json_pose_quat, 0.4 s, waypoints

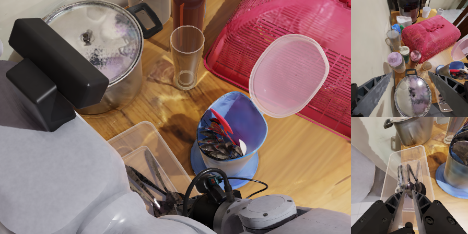R 151 -88 117, -6 64 -76, 93 -24 -27, 14. L 353 293 419, 54 -17 -82, -27 -96 2, 83. Camera -38 -258 971, 33 32 -89, 70 -72 0
{"right": {"position": [0.151, -0.088, 0.117], "rotation": [0.297, -0.768, -0.541, -0.172], "gripper": 0.014}, "left": {"position": [0.353, 0.293, 0.419], "rotation": [0.050, 0.946, -0.130, 0.294], "gripper": 0.083}}

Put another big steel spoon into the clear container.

{"right": {"position": [0.235, -0.073, 0.220], "rotation": [0.127, -0.814, -0.563, -0.065]}}
